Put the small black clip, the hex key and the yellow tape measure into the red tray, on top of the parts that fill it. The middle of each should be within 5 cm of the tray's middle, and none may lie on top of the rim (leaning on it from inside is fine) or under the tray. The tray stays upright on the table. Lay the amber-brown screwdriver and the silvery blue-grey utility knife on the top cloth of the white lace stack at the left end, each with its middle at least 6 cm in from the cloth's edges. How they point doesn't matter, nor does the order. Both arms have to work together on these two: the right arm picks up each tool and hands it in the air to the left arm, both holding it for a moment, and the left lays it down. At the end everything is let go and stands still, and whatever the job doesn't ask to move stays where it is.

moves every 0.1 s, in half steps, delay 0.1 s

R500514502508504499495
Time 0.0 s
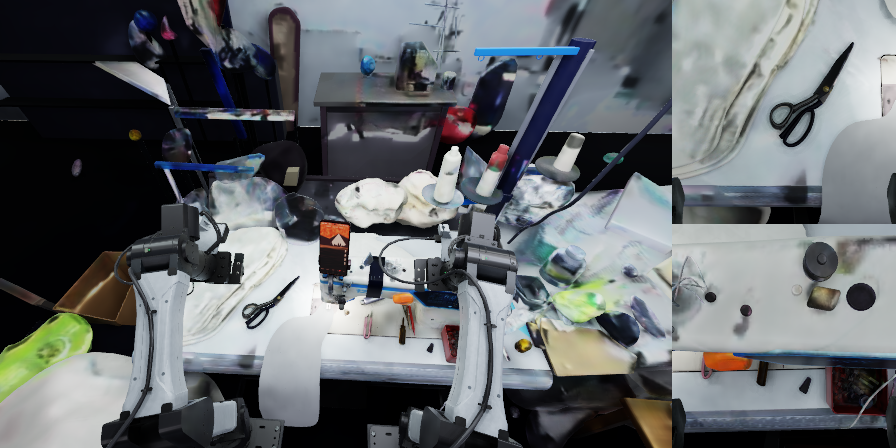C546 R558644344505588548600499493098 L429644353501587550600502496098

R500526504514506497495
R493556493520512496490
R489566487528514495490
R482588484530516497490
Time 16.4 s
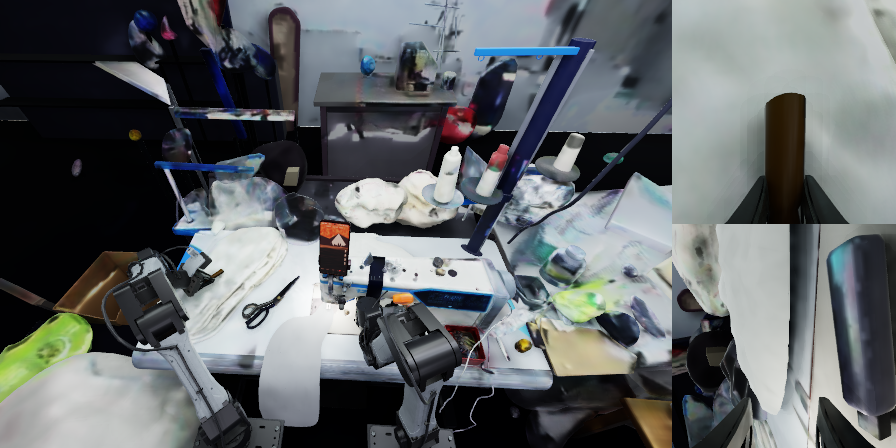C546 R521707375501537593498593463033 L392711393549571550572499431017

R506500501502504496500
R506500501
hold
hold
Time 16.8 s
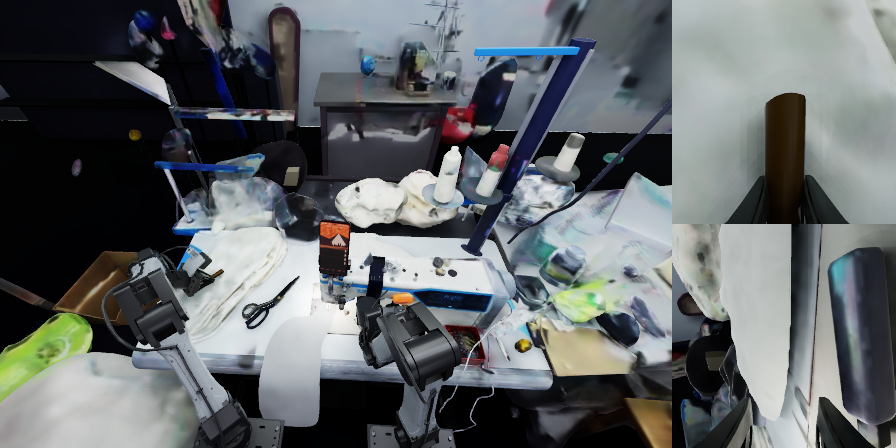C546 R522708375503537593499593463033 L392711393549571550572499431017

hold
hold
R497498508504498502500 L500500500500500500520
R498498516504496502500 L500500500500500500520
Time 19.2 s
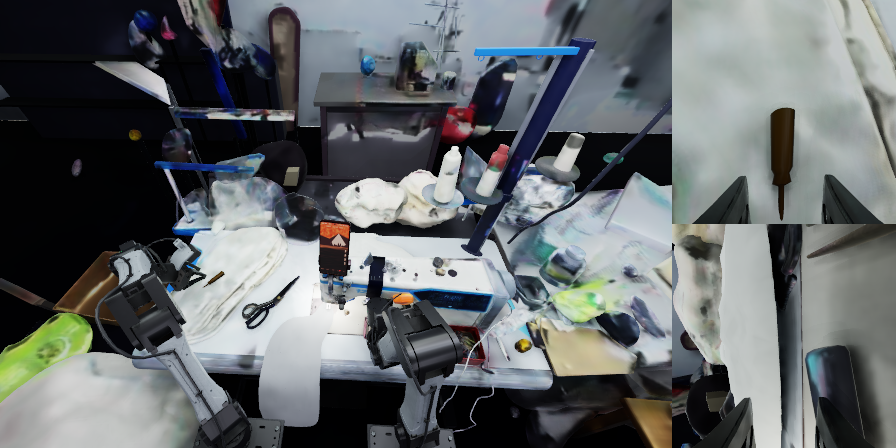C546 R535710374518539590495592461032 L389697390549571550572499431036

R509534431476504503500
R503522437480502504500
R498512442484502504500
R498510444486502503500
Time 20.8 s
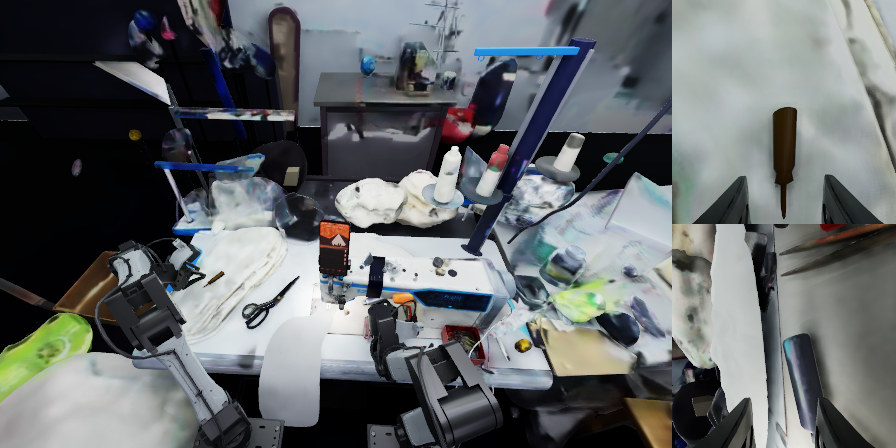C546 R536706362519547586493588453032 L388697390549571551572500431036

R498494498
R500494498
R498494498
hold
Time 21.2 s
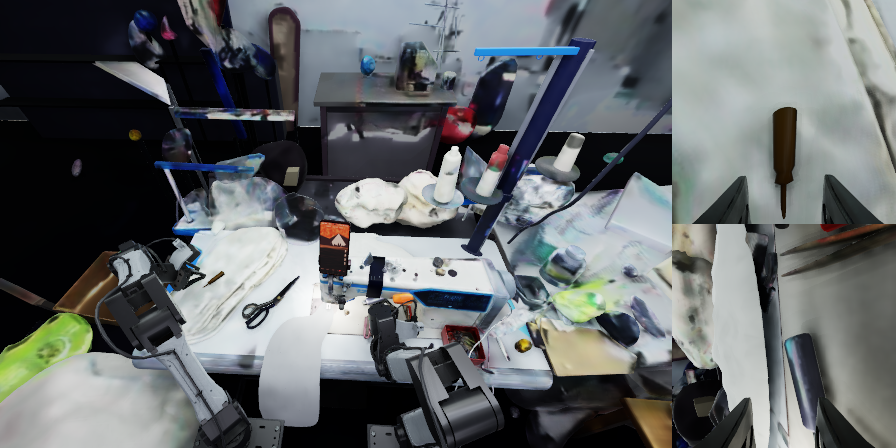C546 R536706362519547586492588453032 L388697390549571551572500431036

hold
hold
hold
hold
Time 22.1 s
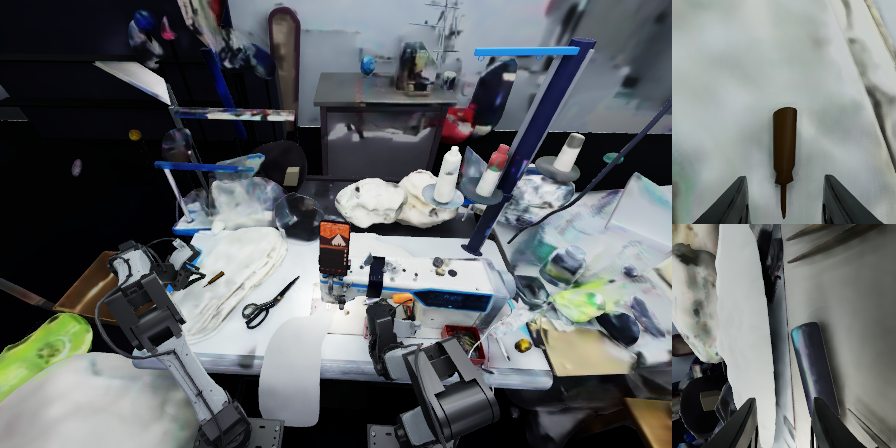C546 R533706365516545588492589456026 L388697390549571551572500431036

R436504559512472499491
R453512549506478499500
R472514537502484500500
R481524530500488498500
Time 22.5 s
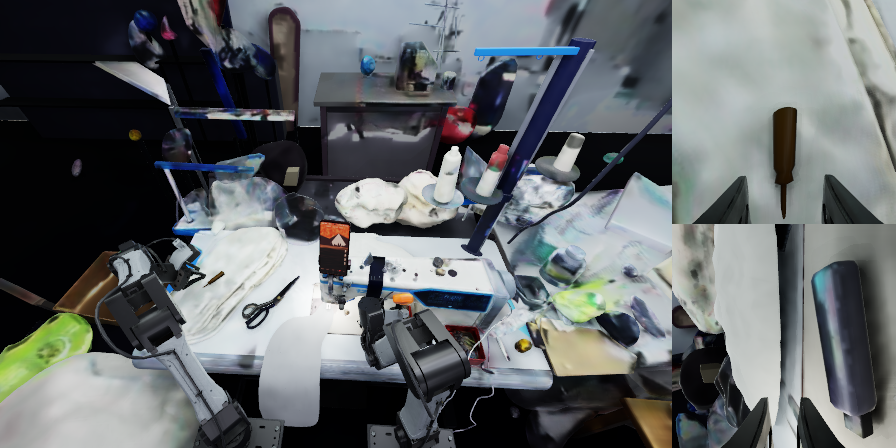C546 R525708373506541591497591459016 L388697390549571551572500431036

R491534513494490497500
R496538500489492495500
R501536490489494495500
R502538486487494495500
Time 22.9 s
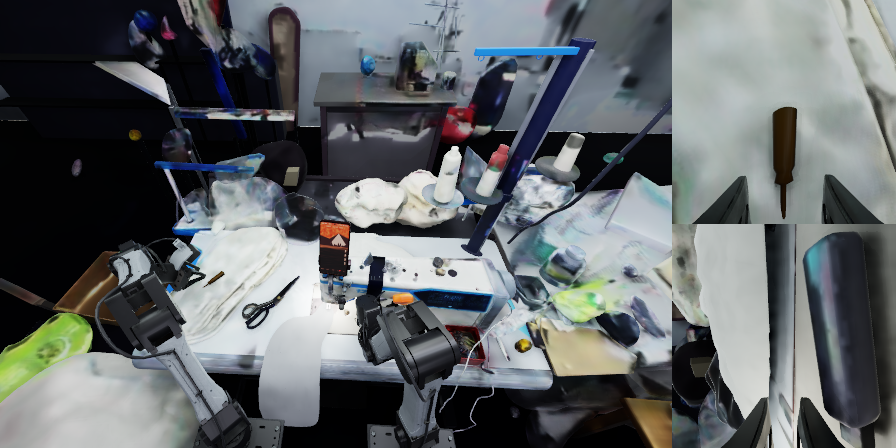C546 R523711376504543590498590457016 L388697390549571551572499431036

R503536488487496495500
R503530490489496495500
R503526492492496497500
R503524492494496497500
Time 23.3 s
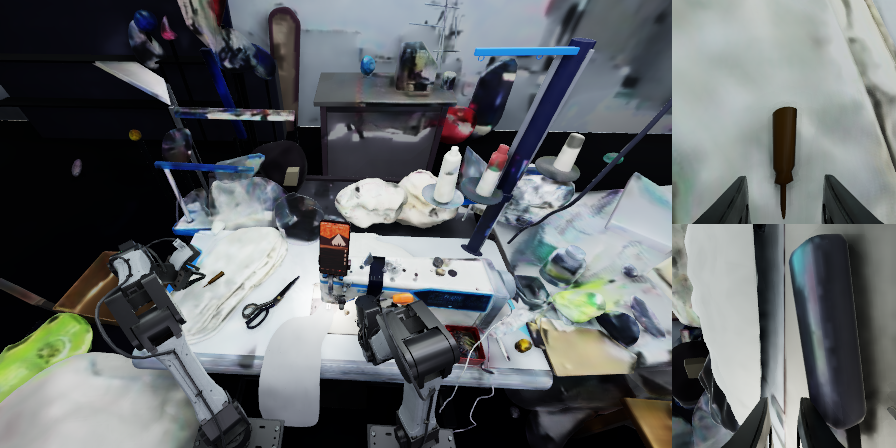C546 R523712375504545589499589455016 L388697390549571551572499431036

R503524492494496497500
R503524492494496497500
R503524492494496497500
R503522492494496497500
R503522492492496497500
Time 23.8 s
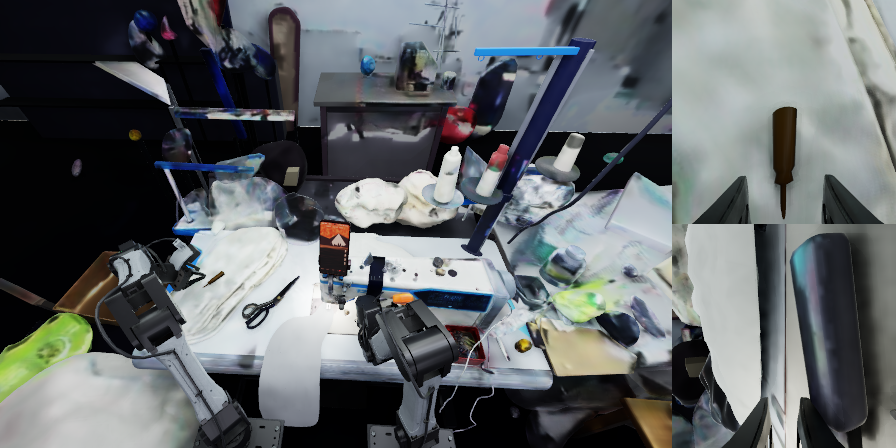C546 R523712376504544590499590456016 L388697390549571551572499431036

R503522490492498497500
R503520488492498499500
R503520488492500499500
R503520488492500499500
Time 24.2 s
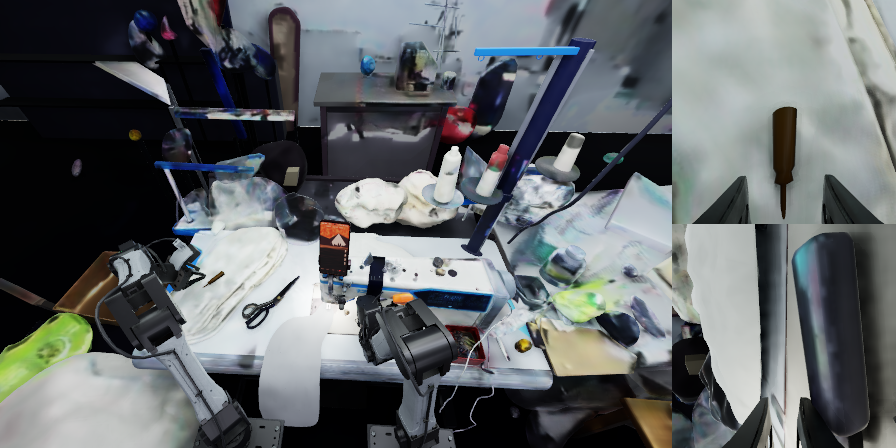C546 R523712376502544590500590456015 L388697390549571551572499431036

R503520488492500497500
R503520488492500497500
R503518490492500497500
R503516492494500499500
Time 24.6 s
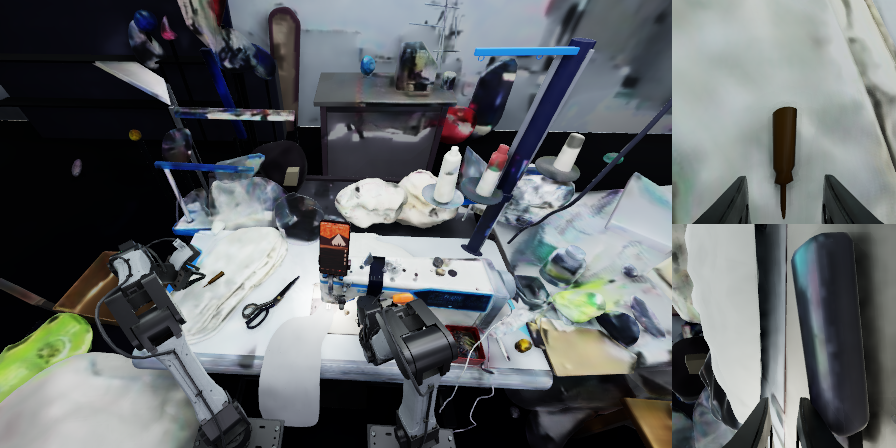C546 R523712376502544590500590456015 L388697390549571551572499431036

R503516492494500499500
R509518487492502499500
R514520482488502497500
R522520480486504498500
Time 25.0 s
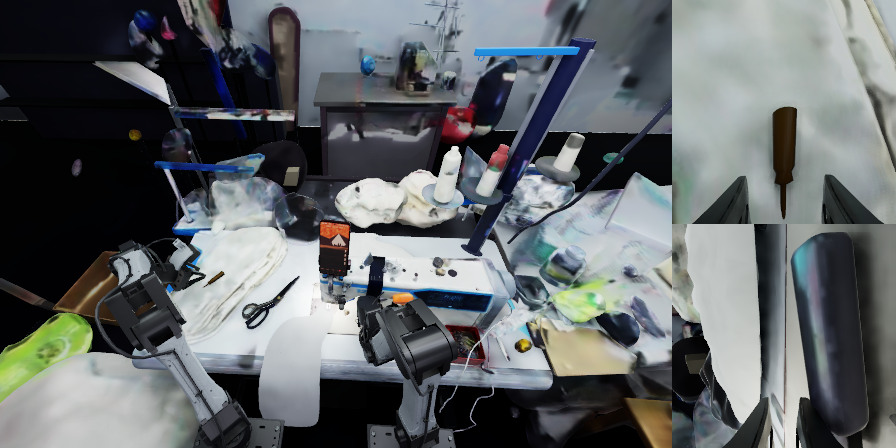C546 R523712376502543590500590457015 L388697390549571551572499431036

R527520475486504498500
R533520474486506498500
R533518474486508498500
R528516481488508497500
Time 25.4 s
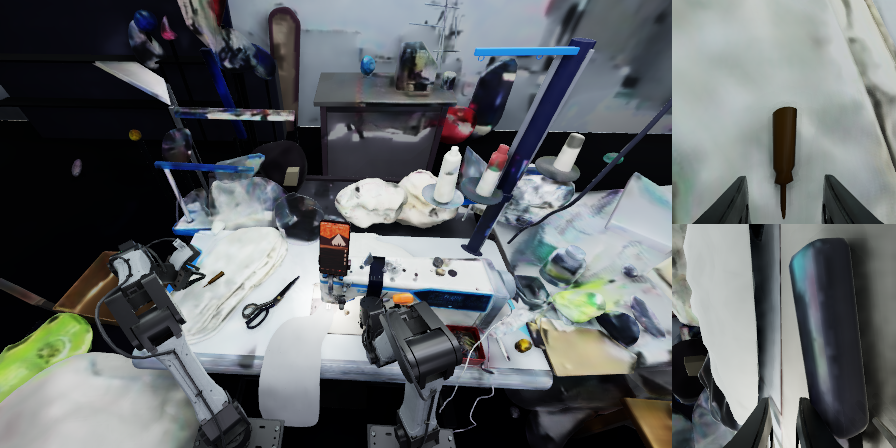C546 R525712374502545589499589455015 L388697390549571551572499431036

R521516486490506497500
R517514488492506497500
R515514488492506497500
R515514488492506497500
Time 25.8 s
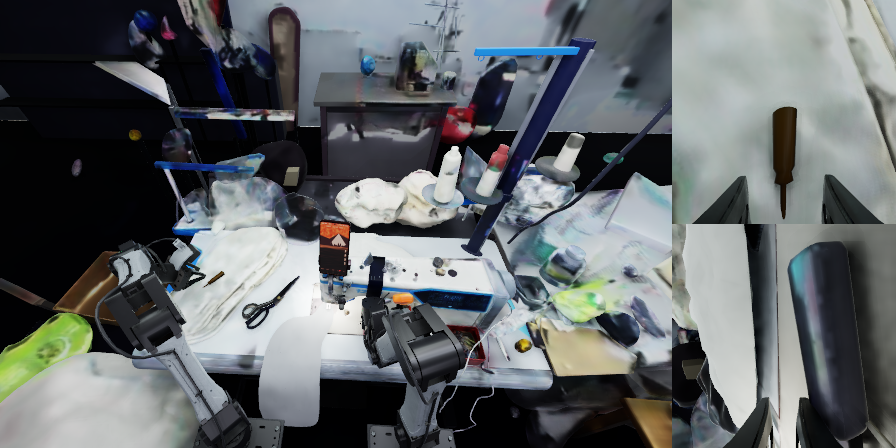C546 R526713373503546589499589454015 L388697390549571551572499431036

R515514488492506497500
R515514488492506497500
R515514488492506497500
R515514488492506497500
R515514488492506497500
R529514489492512497500
R541516490492518497500
R553518488490524497500
R559520488488528497500
R555524472481528496500
R549530454475526497500
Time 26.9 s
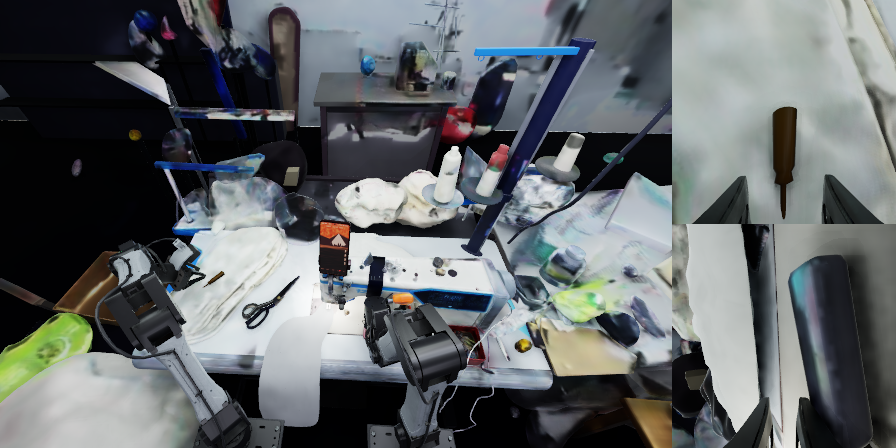C546 R529713373507546588496589454015 L388697390549571551572499431036

R540530439472520497500
R533532428470516497500
R524530423470510497500
R516530420470506497500
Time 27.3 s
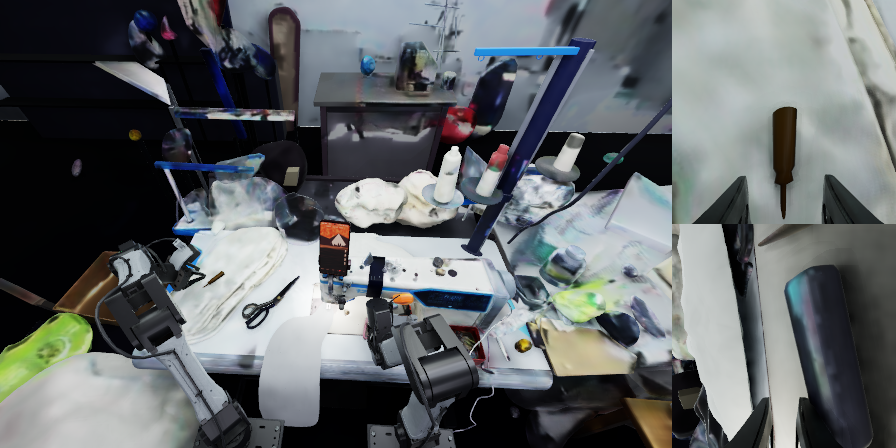C546 R533713368512552585492586449015 L388697390549571551572499431036

R511530418470504497500
R507528419472502499500
R504526421476500499500
R502524421480498498500
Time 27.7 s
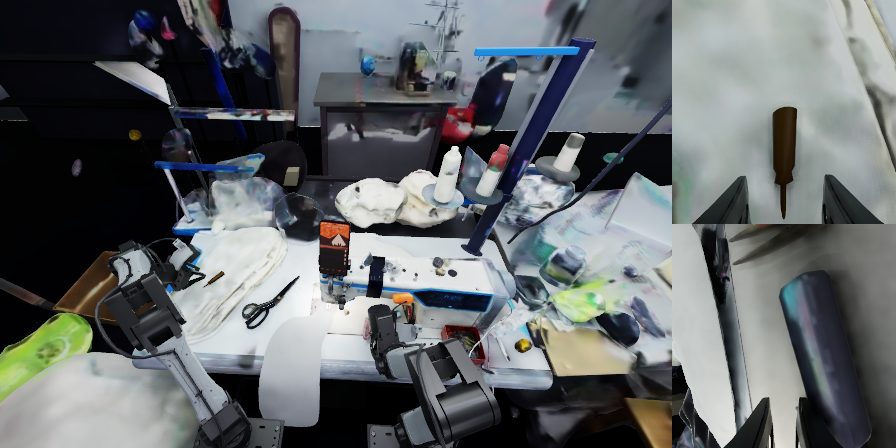C546 R534712360513557581492582443015 L388697390549571551572499431036

R500524422480496498500
R499526420480496498500
R500524424480496498500
R500522428482496500500
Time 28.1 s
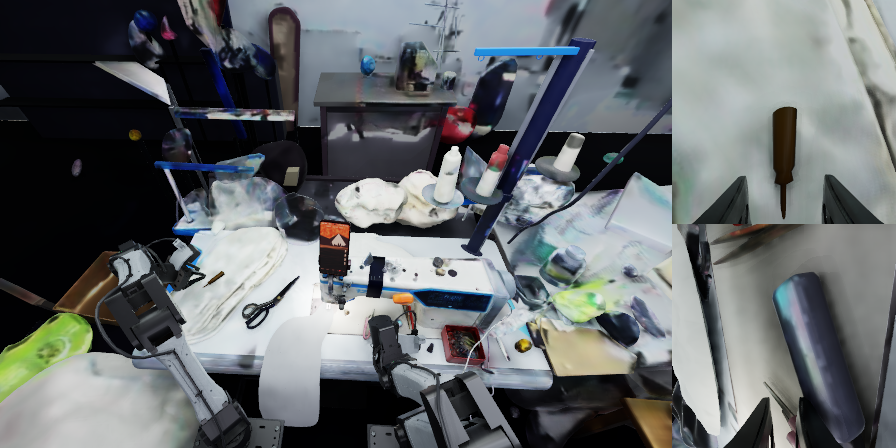C546 R534712351512561579493580440015 L388697390549571551572499431036

R499516452488498501500
R497510474494498503500
R500500480490498499500
R503492475483498496500
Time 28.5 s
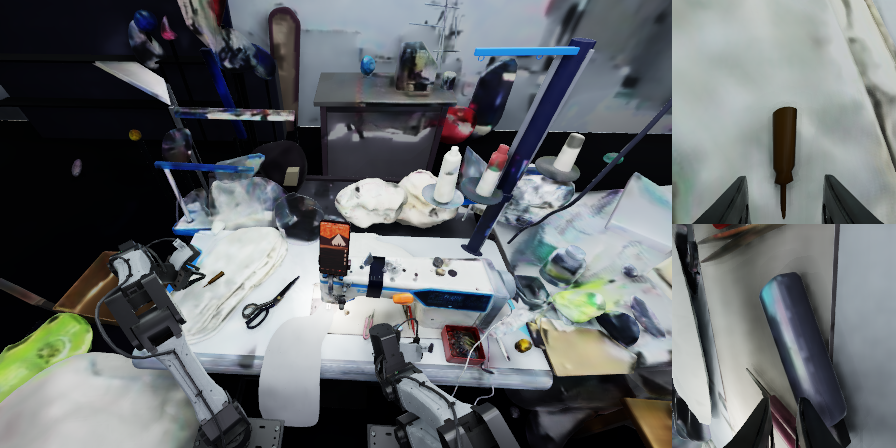C546 R534712344510562577494578438015 L388697390549571551572499431037

R504476477483498496500
R501458488492498499500
R495450507504500502500
R486434534521500508500
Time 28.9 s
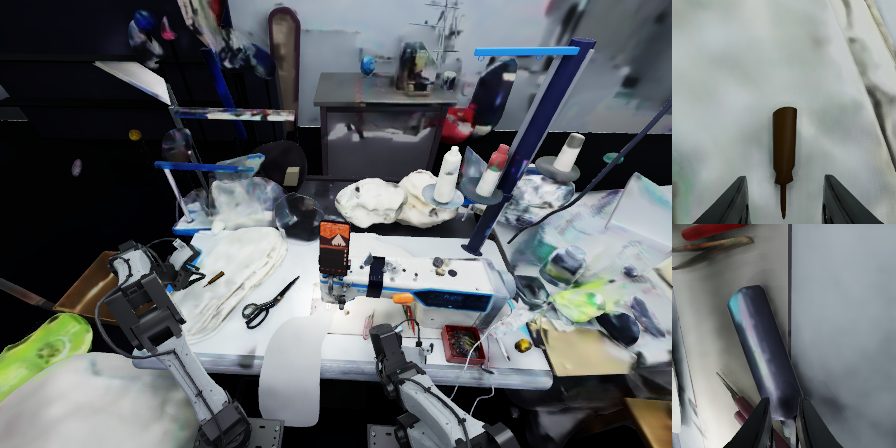C546 R535714339512571569497570429015 L388697390549571551572499431037

R483426548529502511500
R481426552531502511500
R481426552531502511500
R481426552531502511500
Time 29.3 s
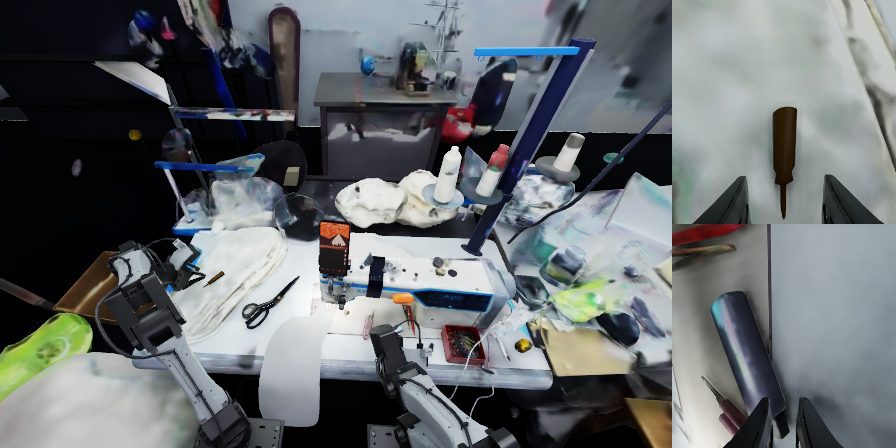C546 R536715336513574566498567425015 L388697390549571551572499431037

R481426552531502511500
R481428552531502511500
R485436546529502511500
R489452533523502508500
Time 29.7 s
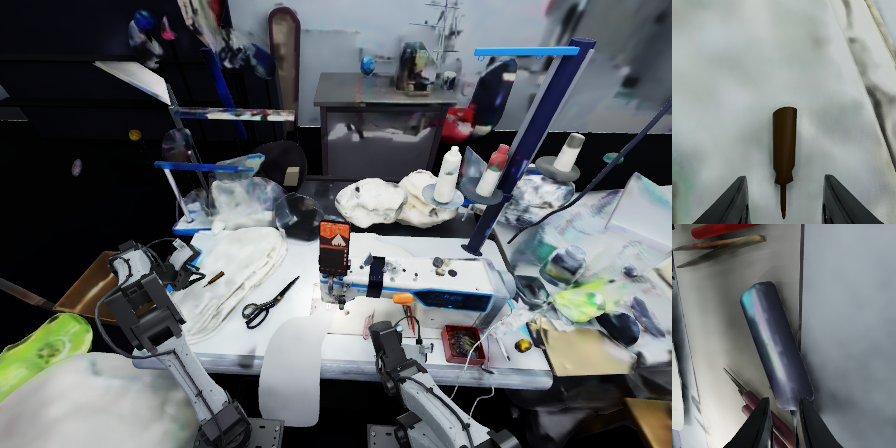C546 R535710340511571570497570429015 L388697390549571551572499431037

R494472521515502504500
R497484512508502501500
R501492506
R502496502
